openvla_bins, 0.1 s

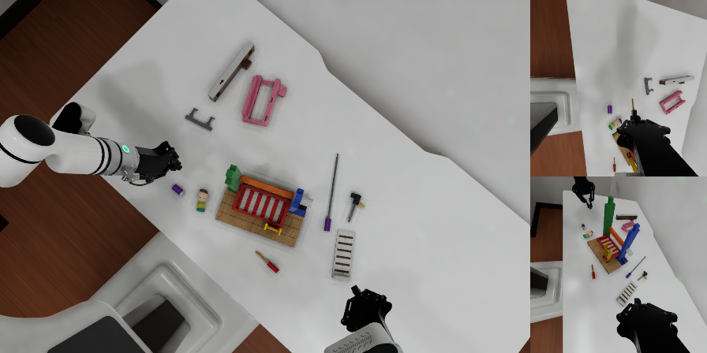R 172 216 656, -5 -38 92, 79 -57 -20, 0. L -194 -26 739, 32 3 95, 63 -76 -19, 11. Camera 843, 0 -13 -99

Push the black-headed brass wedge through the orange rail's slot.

128 128 128 128 128 128 0 132 128 125 120 139 124 0
